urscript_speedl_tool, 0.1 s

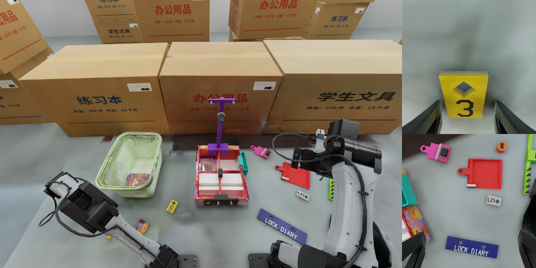R 374 527 327, 16 89 43, 93 1 -36, 98. L -503 808 263, 11 98 -14, 79 0 62, 54. Camera 822, -2 73 68, 100 2 0

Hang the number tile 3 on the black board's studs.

speedl(in_tool([0.000, 0.000, 0.000, 0.00, 0.00, 0.00]), a=5) # right
rq_move(0) # right
speedl(in_tool([0.003, 0.006, -0.001, 0.00, 0.00, 0.00]), a=5) # left
rq_move(116) # left
